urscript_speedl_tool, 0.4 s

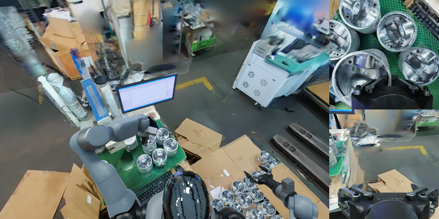R 526 978 327, -26 59 77, 95 1 31, 103. L -135 1071 524, 0 100 0, -23 0 -97, 8. Camera 1234, 0 78 63, 100 0 0

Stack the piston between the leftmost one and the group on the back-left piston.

speedl(in_tool([0.000, 0.000, 0.000, 0.00, 0.00, 0.00]), a=5) # right
rq_move(0) # right
speedl(in_tool([0.000, -0.003, -0.002, 0.01, 0.00, 0.01]), a=5) # left
rq_move(172) # left
